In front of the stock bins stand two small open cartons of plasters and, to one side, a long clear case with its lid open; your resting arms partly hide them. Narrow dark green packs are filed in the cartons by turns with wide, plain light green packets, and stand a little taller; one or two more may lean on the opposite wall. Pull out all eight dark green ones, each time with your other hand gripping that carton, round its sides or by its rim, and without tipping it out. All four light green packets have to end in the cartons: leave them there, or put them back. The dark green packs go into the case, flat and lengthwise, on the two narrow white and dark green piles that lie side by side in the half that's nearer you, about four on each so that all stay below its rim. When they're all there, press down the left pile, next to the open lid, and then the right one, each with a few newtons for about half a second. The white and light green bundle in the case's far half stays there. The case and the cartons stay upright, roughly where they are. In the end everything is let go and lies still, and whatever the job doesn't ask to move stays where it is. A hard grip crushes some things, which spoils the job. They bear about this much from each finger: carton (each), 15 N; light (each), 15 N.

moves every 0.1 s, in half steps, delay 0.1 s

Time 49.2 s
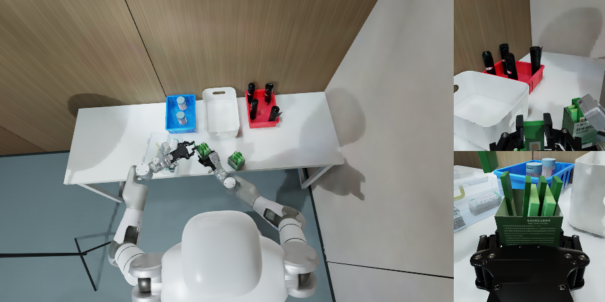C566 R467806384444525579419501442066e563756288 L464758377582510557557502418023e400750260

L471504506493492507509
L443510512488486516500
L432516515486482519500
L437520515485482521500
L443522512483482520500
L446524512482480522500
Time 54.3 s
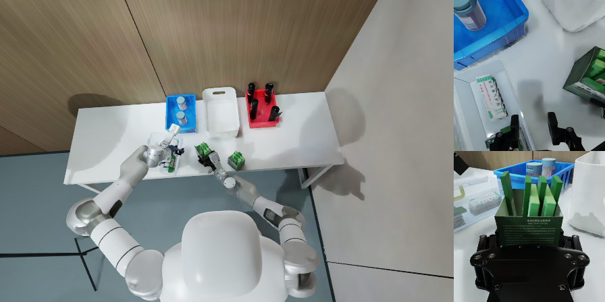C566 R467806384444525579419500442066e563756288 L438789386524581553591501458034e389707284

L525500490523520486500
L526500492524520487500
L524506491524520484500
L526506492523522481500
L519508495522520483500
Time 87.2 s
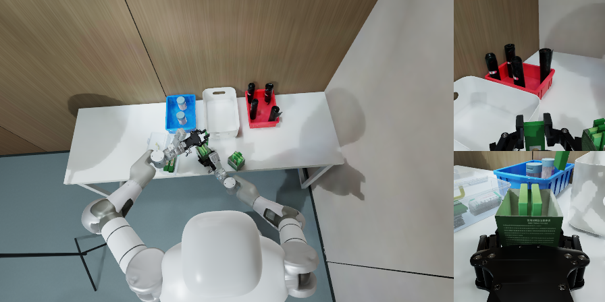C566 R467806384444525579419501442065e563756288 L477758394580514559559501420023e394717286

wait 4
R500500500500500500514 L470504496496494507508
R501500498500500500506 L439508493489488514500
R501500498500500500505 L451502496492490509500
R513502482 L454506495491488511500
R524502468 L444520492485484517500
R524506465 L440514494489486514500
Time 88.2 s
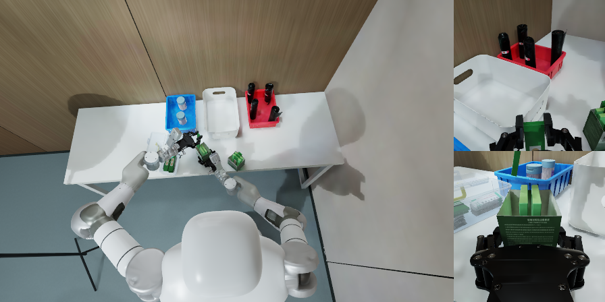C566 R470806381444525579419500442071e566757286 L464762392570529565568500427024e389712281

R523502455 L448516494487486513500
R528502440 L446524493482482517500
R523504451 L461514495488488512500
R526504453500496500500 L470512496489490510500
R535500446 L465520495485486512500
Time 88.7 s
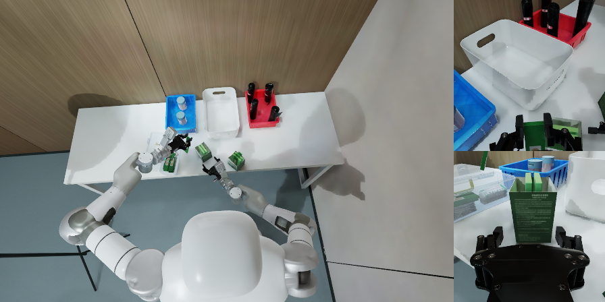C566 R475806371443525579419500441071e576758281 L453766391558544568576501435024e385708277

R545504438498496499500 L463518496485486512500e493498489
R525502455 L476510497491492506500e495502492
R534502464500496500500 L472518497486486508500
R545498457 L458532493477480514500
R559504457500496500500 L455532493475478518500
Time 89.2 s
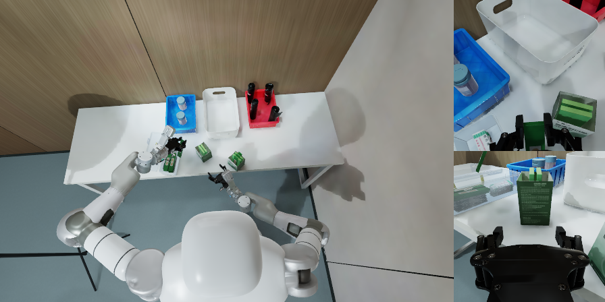C566 R486806358441525577421501439071e590756275 L443773390542561567585500447024e384707276

R557502460500494500500 L458534496473478517500
R561502469 L468534495473480514500
R559502473500496500500 L467532496474478512500
R556502478498494499500 L471532498472478511500
R558502482498494499500 L474534500470478510500
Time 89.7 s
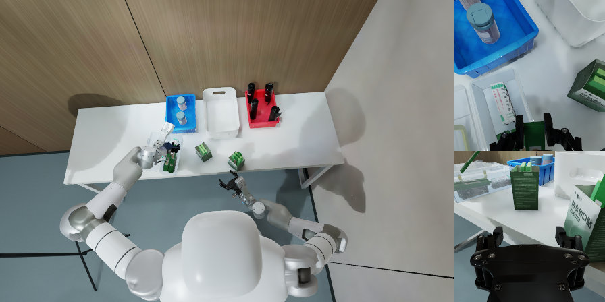C566 R501807350437525574424500435071e603750269 L432784387520582554594500466024e388706282

R557498488 L480534502471480508500
R556500492500496500500 L483534501474480508500
R553500497500494500500 L486534501474480508500
R554500500 L488536500474482505500
R551500505501498498500 L495552501475486503500
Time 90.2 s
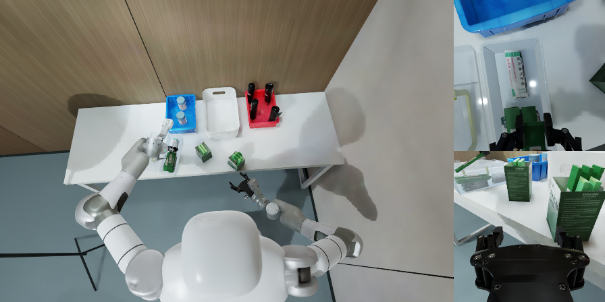C566 R514807348434525571427500432071e611743266 L426793387506594534599500484024e398709292

R545500507501496498500 L496566502475490503500
R531500507 L501550498482496503500
R529498511500498500500 L502538504493498503500
R532498513 L500542504
R539498533501498498500 L501532498
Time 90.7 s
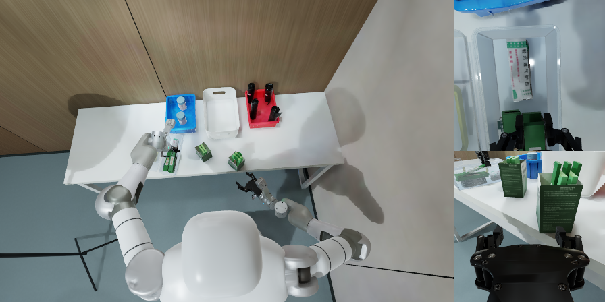C566 R523807349432526568429500429071e614739266 L426805388503597523599500489024e409712299

R527498540 L501514498
R522496541503498499500 L500502500e501486505
R512498531 Le500484504
R503496525 L496496502
R493496519
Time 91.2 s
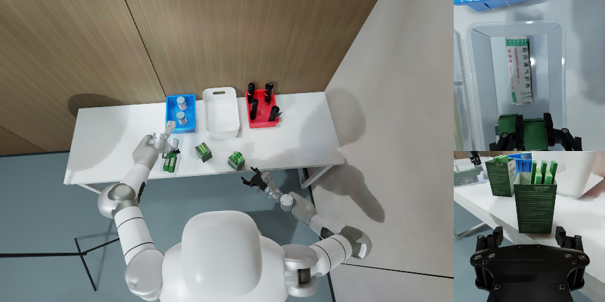C566 R527807356430526567431501428071e614739268 L426807387502597523599500489024e411712300

R490496517
R491496515
R492498516
R491498515
R494498513 Le502484504
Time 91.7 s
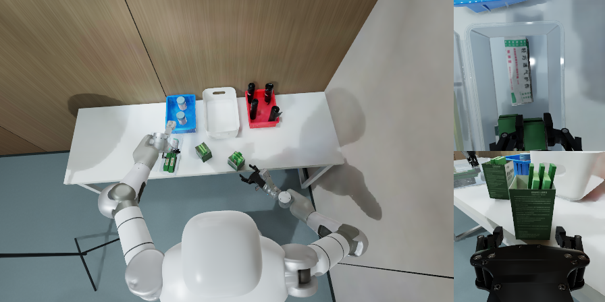C566 R525807359430526567431501428071e612740269 L426807387502597522599500489024e411712300

R498496508 Le501486503
R500498504 L496496502
hold
hold
hold
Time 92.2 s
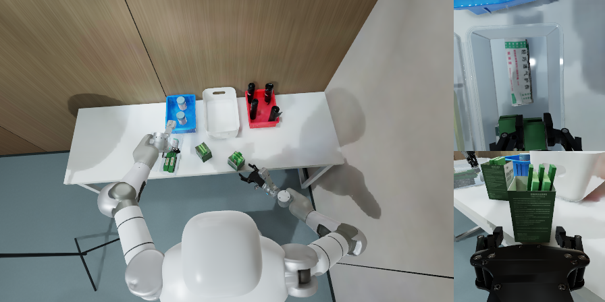C566 R524807360430526567431501428071e612740270 L426807387502597522599500489024e411710301

hold
hold
hold
hold
hold
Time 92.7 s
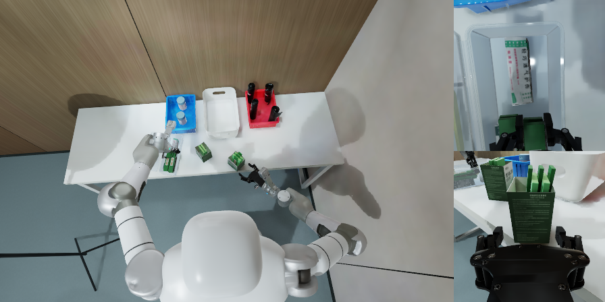C566 R524807361430525567431501428071e612740270 L426807387502597523599500489024e411710301

R498500503 L498498499501500498514
R496500507 L498496499501500498510
R495498509 L496474500500500500506
R495498509 L498452499
R493498507 L514446497507504500500
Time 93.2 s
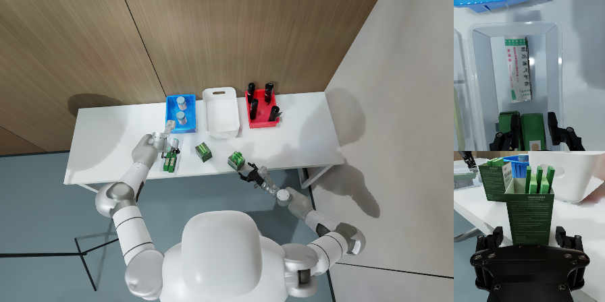C566 R523806362430525567431501428071e611741271 L426802387503597522599500489034e408708299

R493500507 L529454492512506500500
R493500507 L546464482514508497500
R493500507 L559470480516510496500e463478475
R491500506 L562474475515510498500e470482480
R495500504 L536482482509506501500
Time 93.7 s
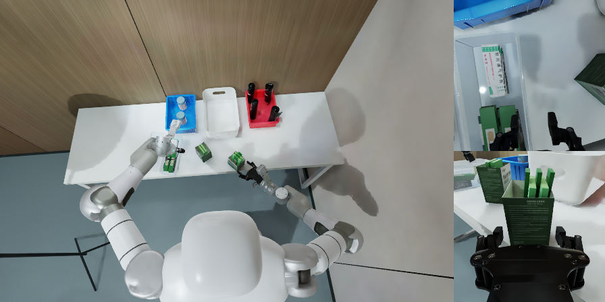C566 R521806364430525567431501428071e610742272 L438793383506594535598501482034e400703294

R496500502 L541486483511506497500
R495500504 L555484482516510496500
R492500505 L568484473518512494500
R495500504 L540492480511508497500
R495500504 L540494480512508496500
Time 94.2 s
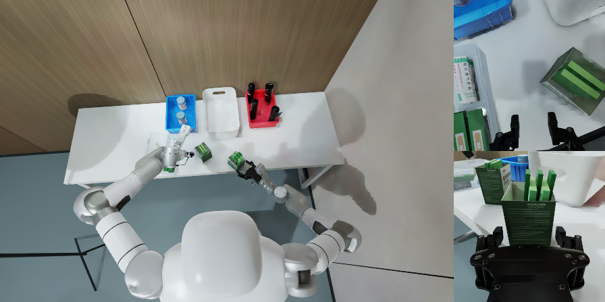C566 R520806365430525567431501428071e609742273 L450790380511589545597500475034e396703291

R495500504 L555490480519510495500
R492500505 L566492472520514494500
R492500505 L562494475520514494500
R492500505 L558498474520514494500
R495500504 L556498473520514491500e491530485
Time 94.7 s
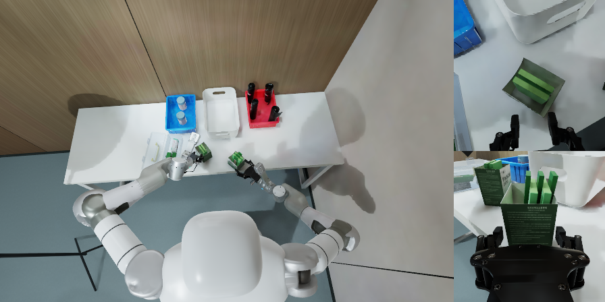C566 R518806367430525567431501428071e607743274 L466786375522577560593502464034e393706288

R495500504 L554500472520514491500e492532486
R494500506 L552500476518512490500
R494500506 L551500477518514490500
R495500504 L547502480521514489500
R493500503 L549504478519514488500
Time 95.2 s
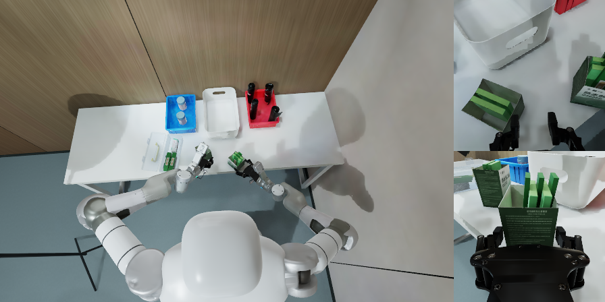C566 R517806368430525567431501428071e606744275 L480784371536561571588502453034e393711286

R493500503 L546506479516514489500
R495500504 L545504480519514488500
R498502503 L541504483519514488500
R496500502 L538508483516512489500
R493500503 L542506486519514484500
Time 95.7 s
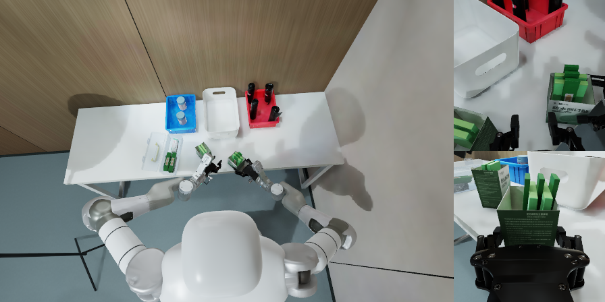C566 R516806369430525567431501428071e605744275 L491783367551542575582502443034e394717285

R492500505 L543508484520516482500e512544491
R496500502 L526512488513512489500e510534492
R497500501 L521508492510508492500
R497500501 L521502496512508488500
R497500501 L515506495507506493500
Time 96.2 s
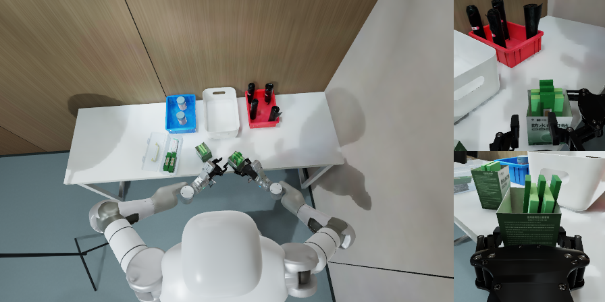C566 R515806370430525567431501428071e605745276 L499783365563525573575501434034e397724285

R499502502 L510510495506506494500
R498502503 L514502497510508492500
L514508497510508492500
L512508496507506493500
R497500501 L511510497
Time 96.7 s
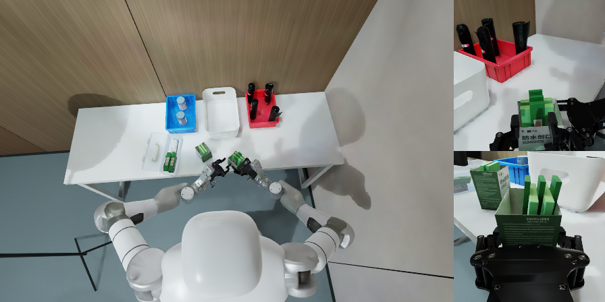C566 R515806370430525567431501428071e604745276 L503783364570514570571501429034e400728285

R496500502 L512510500
R496500502 L511508502
L506504501
hold
hold
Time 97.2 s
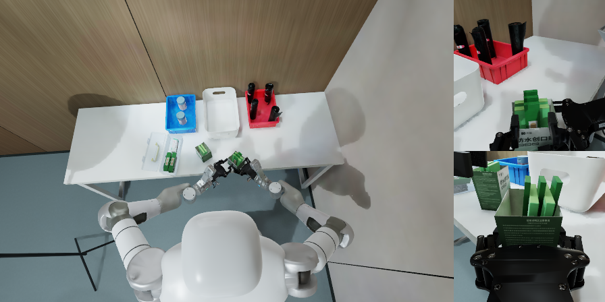C566 R514806371430525567431501428071e604745277 L505785364570513570570501429034e402730286

hold
R497500501500500500495 L506504509
R499500502499500502495 L516506517501500498500
R500500500499500502494 L526510523505500496500
R502500501500500500494 L528510524506500494500
R500498500500500500494 L526512518
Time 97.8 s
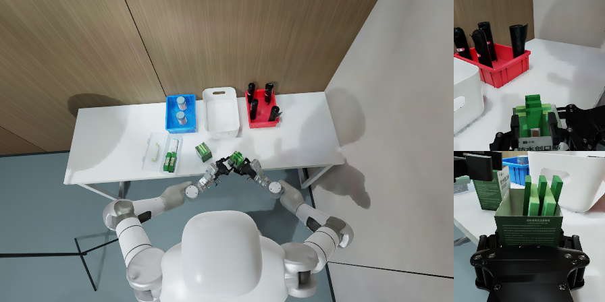C566 R514807371430525567431500428066e603745277 L508786368570511570571501429034e406732288

R500498500500500500495 L515508514
R500500500500500500495 L512506512501500498500
R500500500500500500507 L510506511
L511506509502500497500
L511506509
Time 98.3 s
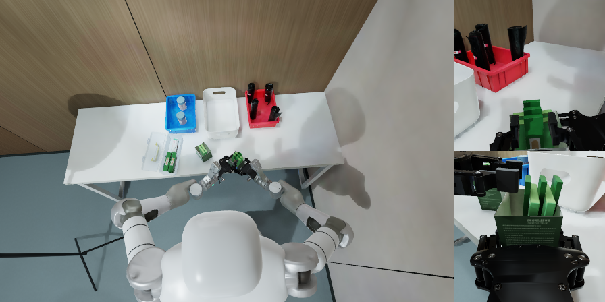C566 R514807371430525567431500428065e604745277 L513788372571508570570501429034e412736290

L511508509
L510506511
L506504509
L503502502
hold
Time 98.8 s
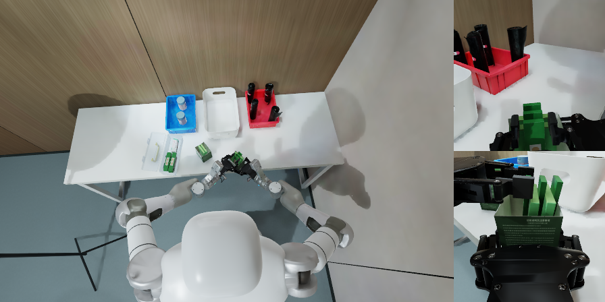C566 R514806371430525567431500428065e604745277 L514789374571507570570501429034e415737290

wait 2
L499498502503498499492
L499498502503498499492
L500500500500498500484
L499498502500498500484
L502466504501500498486
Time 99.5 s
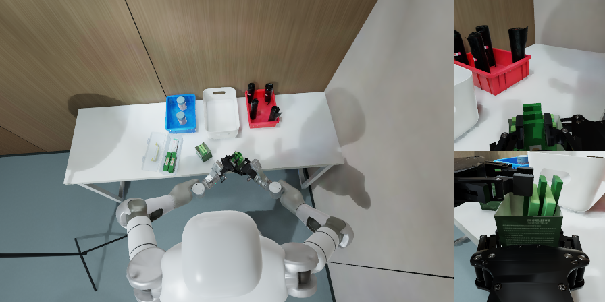C566 R514807371430525567431500428065e604745277 L515789374570507571571501430023e414736291

L503436507500500500492
L503400511502498501492
L505384510503500499492
L505376510
L504380512e468460499
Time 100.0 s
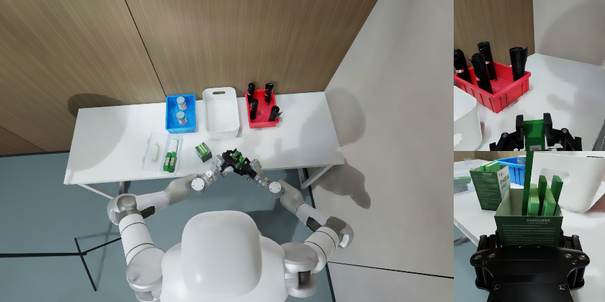C566 R514807371430525567431500428065e604745277 L516767375570507571571501429023e408728292

L502426508e482482496
L498472503
hold
hold
hold
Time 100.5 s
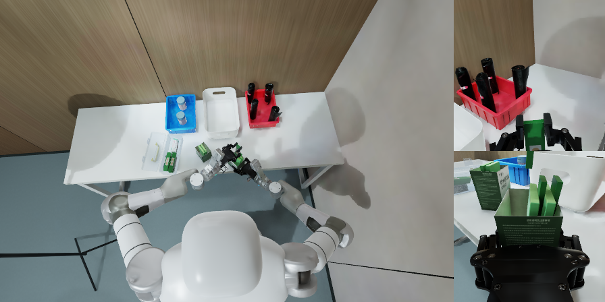C566 R514807371430525567431500428065e604745277 L517758376570506571571501429023e404723291

L469498505497496505509
L441496508493494507500
L423494514492492509500
L424498512490492508500
L433498510493492507500
L433502510492492509500
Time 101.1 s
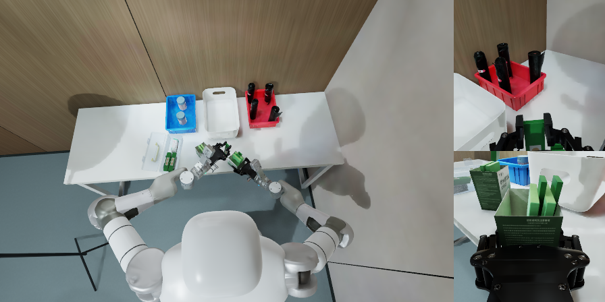C566 R514807371430525567431500428065e604745277 L502758378566516573574501433024e396719287

L431506509489490510500
L433506510490490508500e471490471
L433508510490492508500e474492470
L428516510488490509500
L438514509489490507500
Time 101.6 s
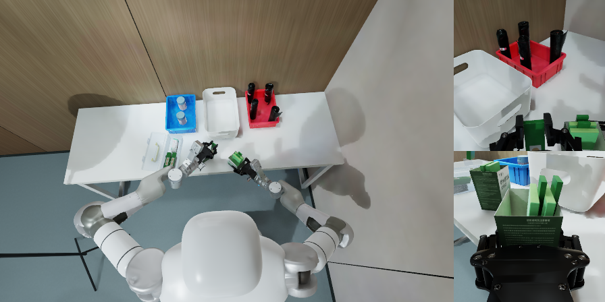C566 R514807371430525567431500428065e604745277 L483762380557531576580501440024e389714280

L443510509488492509500
L435516510487490511500
L446508512490490508500
L445514509488490509500
L437518511485488509500
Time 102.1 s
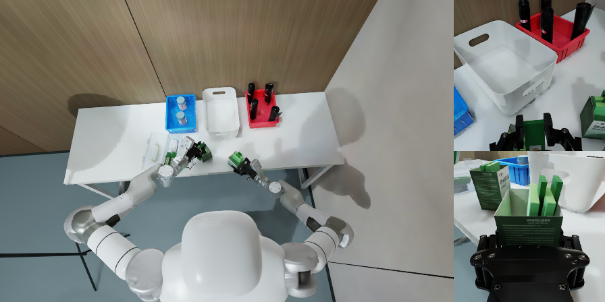C566 R514807371430525567431500428065e604745277 L469767382548544576584500446024e385710277

L451510512489490507500
L452512510489490507500
L440520510485488509500
L454512510489492507500
L457512509489492507500
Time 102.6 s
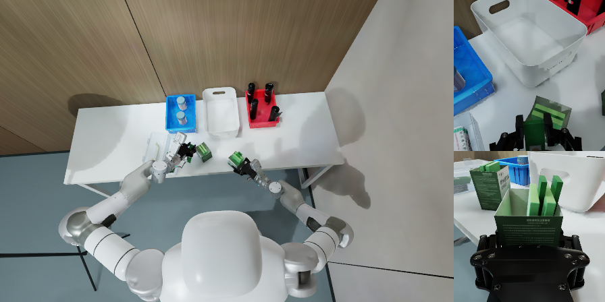C566 R514807371430525567431500428065e604745277 L456771384538557573589500454024e384708275

L444524508480488509500e502504501
L459514510489490507500e502506501
L464516509488490504500
L452528506479488508500
L442526511478486510500
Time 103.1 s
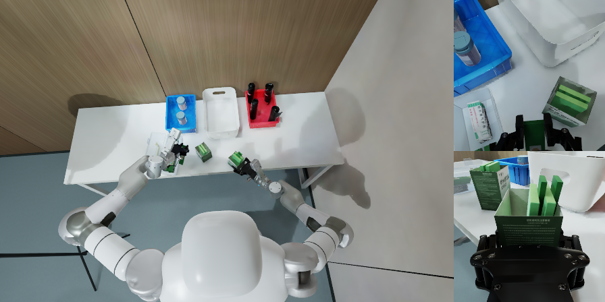C566 R514807371430525567431500428065e604745277 L443778384527571565593500462024e384708277

L449524511479486508500
L453526509479486508500
L456528511479486508500
L452534510474486508500
L445540509469484509500
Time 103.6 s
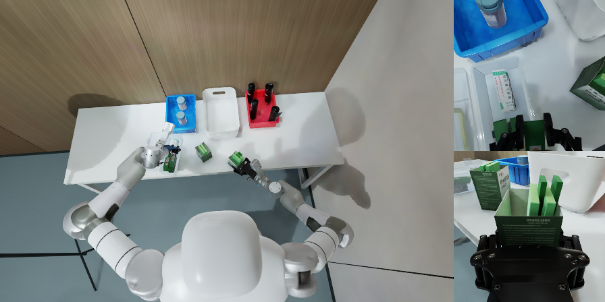C566 R514807371430525567431500428065e604745277 L432785386515584553596499473024e388707282

L454536510473484507500
L469530509478486505500
L474530505481488505500
L478528505481490505500
L484532504482494503500
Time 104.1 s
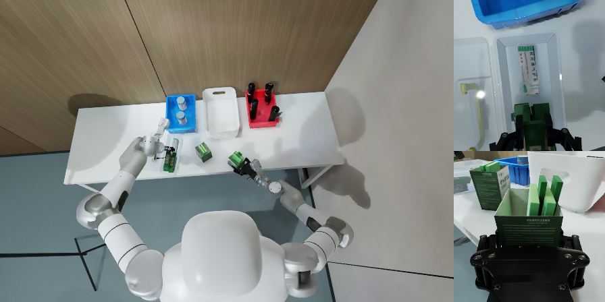C566 R514807371430525567431500428065e604745277 L421795387504595532599500487024e398708292

L490532505485496502500
L492532502487498502500
L497522501492498502500
L497520501
L499518502e511494509
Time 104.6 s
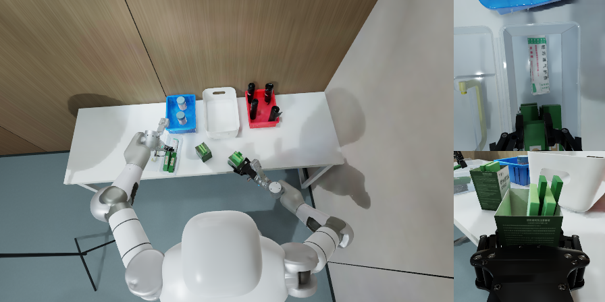C566 R514807371430525567431500428065e604745277 L419801388503597523599499489024e406710298

L500520500e509492508
L496512502
L499514502
L499516502
L500514500
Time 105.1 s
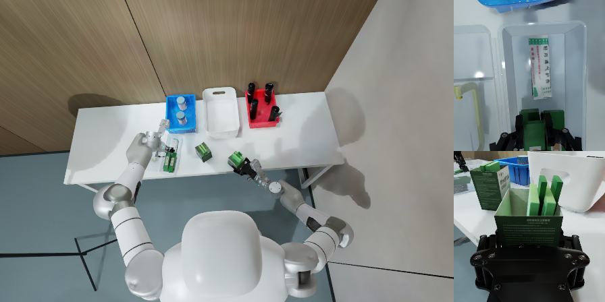C566 R514807371430525567431500428065e604745277 L419805388503597523599499489024e408710299

L500506500
hold
hold
hold
L501500498500502500514
L503498499500502500510
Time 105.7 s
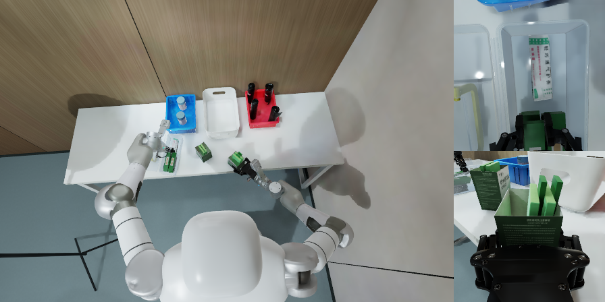C566 R514807371430525567431500428065e604745277 L419805388503597523599500489027e408710299

L503470499502500501506
L505444499
L531436495511504497500
L555440491516508496500
L565454481516510496500e457472471
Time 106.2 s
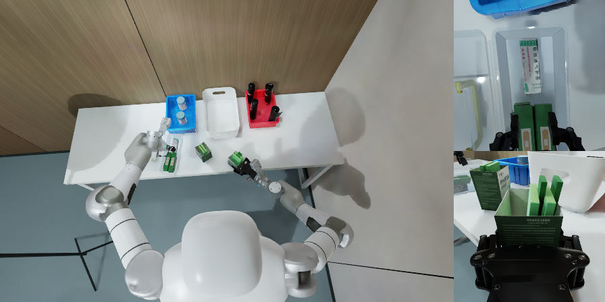C566 R514807371430525567431500428065e604745277 L425795386504596528599500486034e402706296

L566464484518510497500e469476478
L546478486512508500500
L549480485511508497500
L560478485516508496500
L552482485514508497500
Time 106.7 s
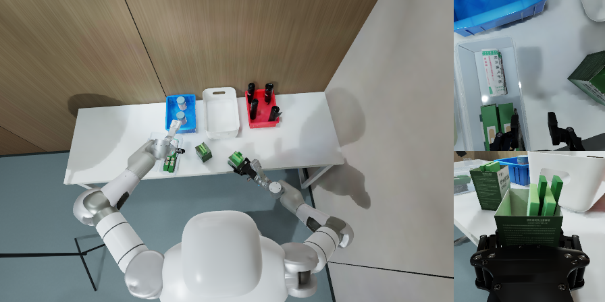C566 R514807371430525567431500428065e604745277 L440788383508591541598501479034e396703291

L553486483514508497500
L560484485519510495500
L573484481520512494500
L544492485511506497500
L546492486512508496500
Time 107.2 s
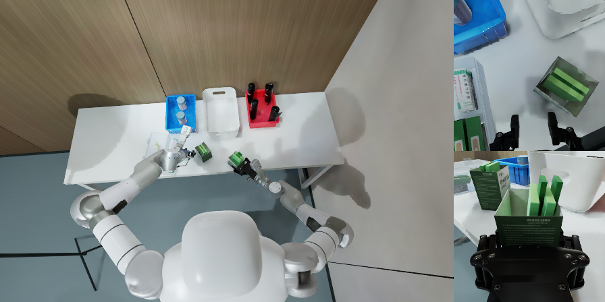C566 R514807371430525567431500428065e604745277 L454785379514584552596501472034e393704288

L561486488520512494500
L552494485513510494500e496522491
L550496484513508494500e498526492
L560492485521510492500
L546498486513510494500
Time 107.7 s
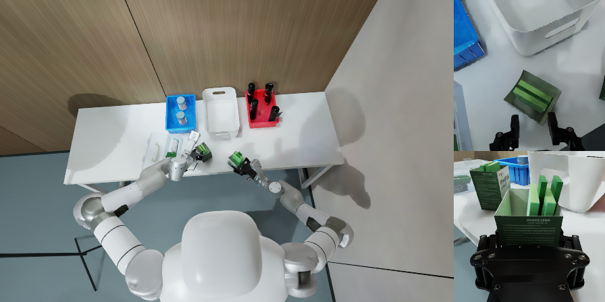C566 R514807371430525567431500428065e604745277 L468781378524572565593502464034e393708287

L543502487511510493500
L557496491521512492500
L571502480522514490500
L568504481521514489500
L564504483520516486500
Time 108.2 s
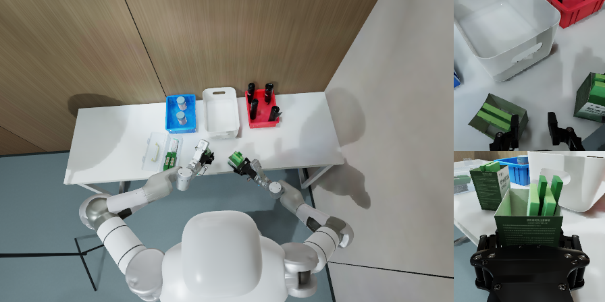C566 R514807371430525567431500428065e604745277 L482780375536557574589502455034e394714287

L563506485520516486500
L557510488522514487500
L558510489520514486500e520544498
L553514490517514487500e520546498
L550510495518512485500
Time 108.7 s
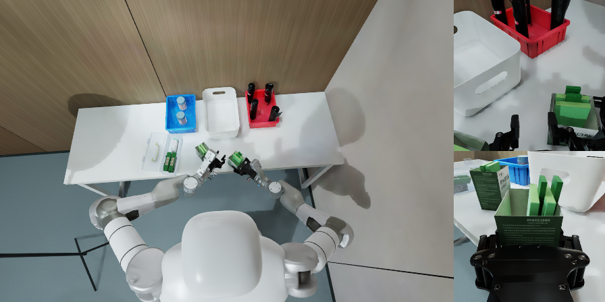C566 R514807371430525567431500428065e604745277 L497780373552536577583502444034e399723288

L553514497522514483500
L560520497524518480500
L554530500519516484500
L543530503513510489500
L536524503511508490500
